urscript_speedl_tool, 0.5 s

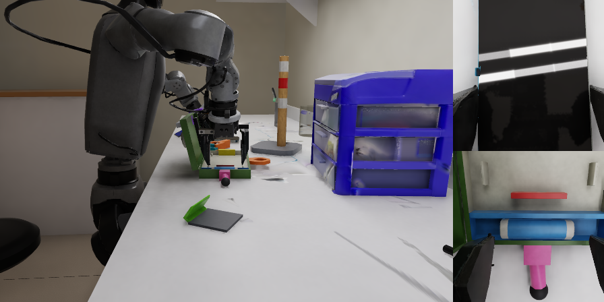R -3 168 688, 2 98 22, 100 -1 -2, 65. L -46 191 1116, 54 84 -4, -6 -1 -100, 73. Camera 208, 0 21 98, 100 0 0

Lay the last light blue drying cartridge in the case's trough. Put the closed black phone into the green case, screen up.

speedl(in_tool([0.042, 0.013, -0.004, 0.04, 0.50, 0.06]), a=5) # right
rq_move(44) # right
speedl(in_tool([0.085, 0.085, -0.016, -0.41, -0.05, 0.26]), a=5) # left
rq_move(153) # left
